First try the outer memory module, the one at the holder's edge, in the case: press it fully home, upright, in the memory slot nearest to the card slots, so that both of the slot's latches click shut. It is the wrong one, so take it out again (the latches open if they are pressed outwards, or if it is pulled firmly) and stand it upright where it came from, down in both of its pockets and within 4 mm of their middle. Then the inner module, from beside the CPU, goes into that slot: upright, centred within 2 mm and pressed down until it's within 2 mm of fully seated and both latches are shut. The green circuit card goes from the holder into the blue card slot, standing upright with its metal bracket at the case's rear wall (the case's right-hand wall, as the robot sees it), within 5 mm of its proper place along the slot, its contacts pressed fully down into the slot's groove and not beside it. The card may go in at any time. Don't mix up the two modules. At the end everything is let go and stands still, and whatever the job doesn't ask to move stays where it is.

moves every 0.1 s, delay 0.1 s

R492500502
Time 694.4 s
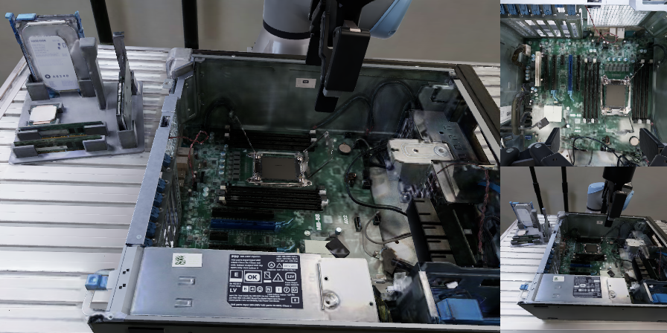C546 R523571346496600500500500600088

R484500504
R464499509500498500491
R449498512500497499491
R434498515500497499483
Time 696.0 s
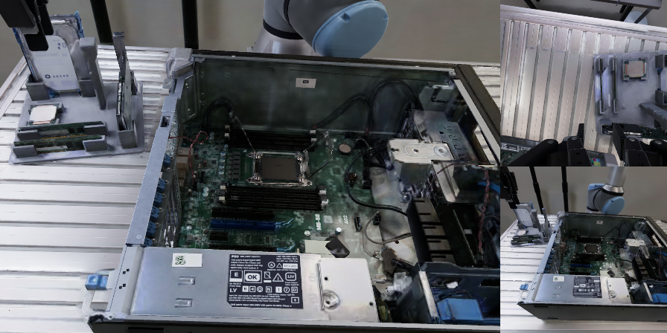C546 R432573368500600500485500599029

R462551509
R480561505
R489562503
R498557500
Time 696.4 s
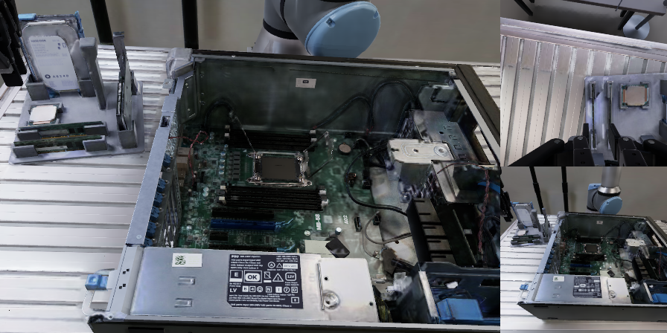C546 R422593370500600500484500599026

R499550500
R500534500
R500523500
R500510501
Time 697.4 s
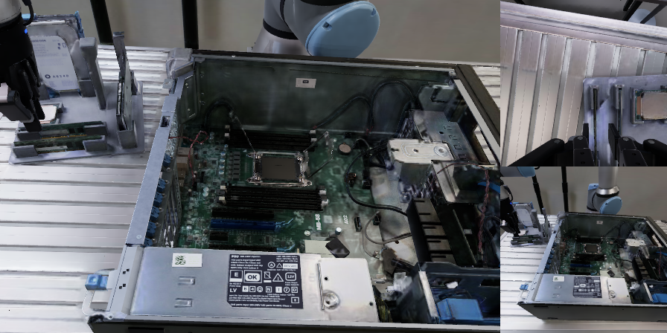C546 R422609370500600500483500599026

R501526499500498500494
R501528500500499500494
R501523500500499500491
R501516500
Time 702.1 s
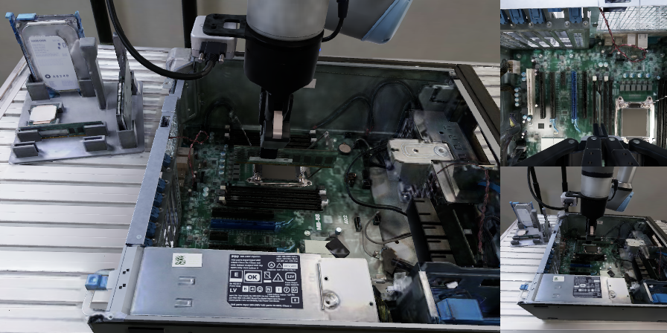C546 R511598341500600500503500600003

R500538501
R500525500
R500520500
R500511500
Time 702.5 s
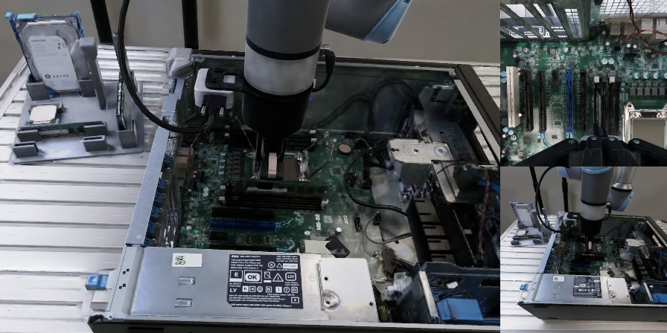C546 R511609341500600500503500600003

R500505501
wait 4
R498500501
R495501501
R496503501
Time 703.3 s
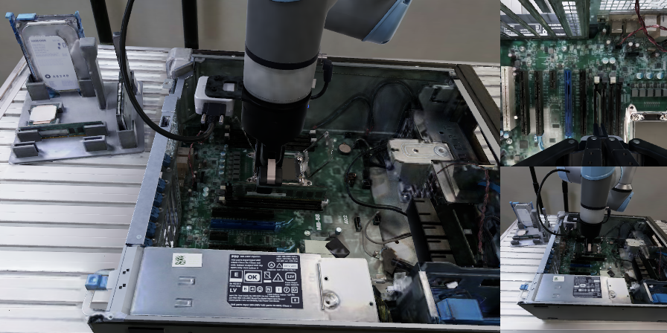C546 R510610341500600500503500600003

R498505500
R500505500
R500505500
R500505500
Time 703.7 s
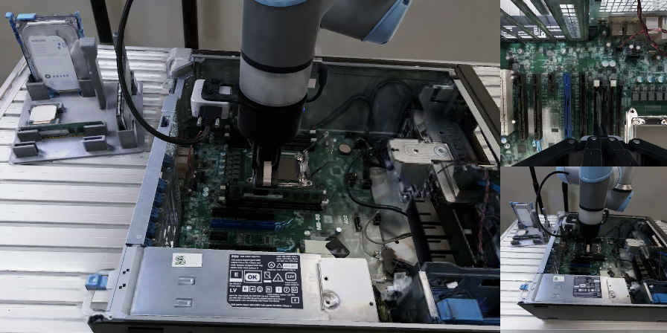C546 R510612341500600500503500600003

R500505500
R500504500
R500504500
R500504500
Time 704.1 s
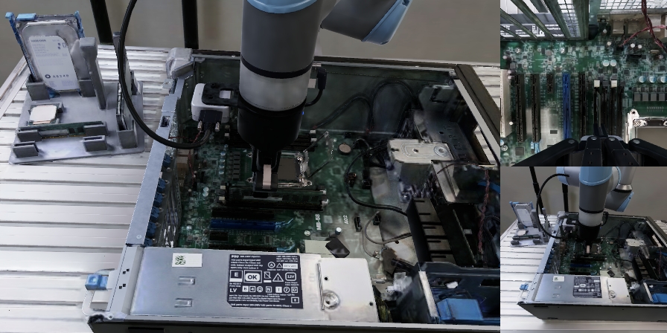C546 R510613341500600500503500600003

R500504500
R500504500
R500504500
R500503500
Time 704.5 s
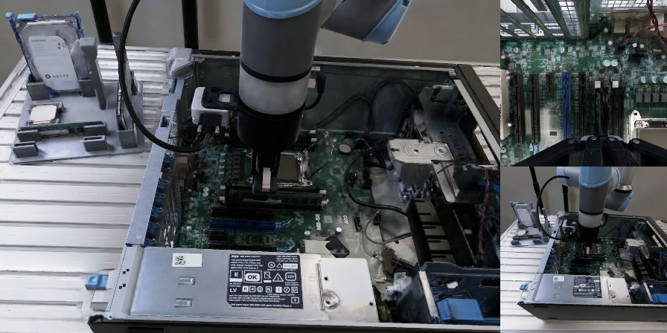C546 R510614341500600500503500600003

R500503500
hold
hold
hold
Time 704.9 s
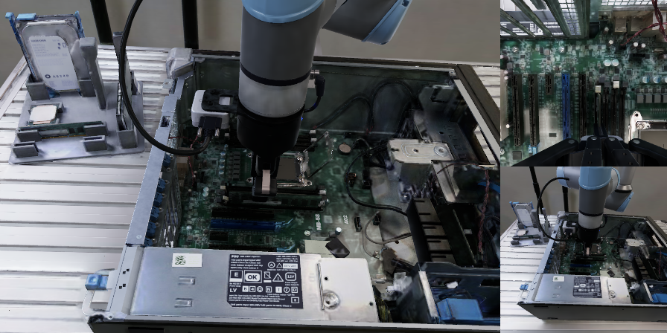C546 R510615341500600500503500600003

hold
R501500500
R502500500
R502499500501500501498
R502498500501500502498
R501496500500500503498
R501496500500500504498
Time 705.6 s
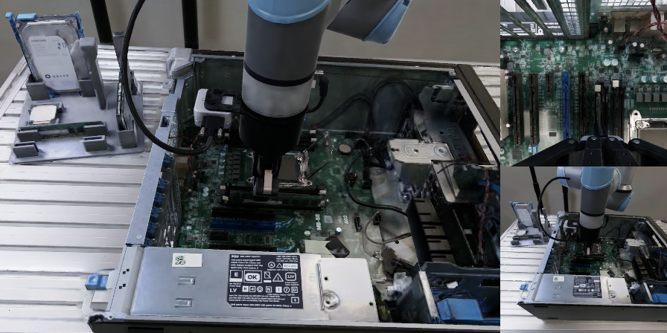C546 R510614341497600501503500600003

R499495500500500504498
R497496500500500504498
R496497500
R496498500
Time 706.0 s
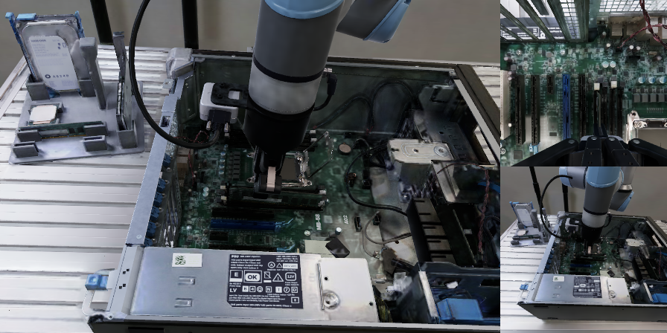C546 R509613341493600500503500600002

R498498500
R498497500
R498495500
R499493499
